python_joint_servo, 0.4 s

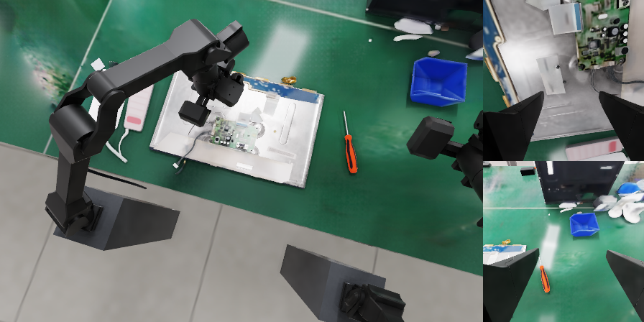R joints -1 70 74 -45 -1 0, 354 -356 286, 75 -1 -66, -2 -100 -1, 85. L joints -31 129 111 -73 0 67, 370 130 67, -2 1 -100, -99 14 2, 71. Camera 89 -39 781, 21 6 -98, 28 -96 0
right.servo_j([-0.018, 1.229, 1.289, -0.779, -0.009, 0.003])
right.gripper.move(0.085)
left.servo_j([-0.538, 2.254, 1.931, -1.273, 0.000, 1.171])
left.gripper.move(0.071)

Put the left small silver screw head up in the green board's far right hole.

left.servo_j([-0.532, 2.281, 1.916, -1.232, 0.000, 1.173])
left.gripper.move(0.013)
